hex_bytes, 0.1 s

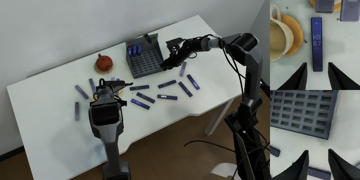R 170 1060 820, -37 91 17, 81 23 54, 32. L -115 1078 587, -1 98 19, 100 0 4, 31. Camera 1123, 0 84 54, 100 0 0

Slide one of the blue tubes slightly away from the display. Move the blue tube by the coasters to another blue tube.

78B8917E47B178A816ACD7FB7FF812800800800AEC
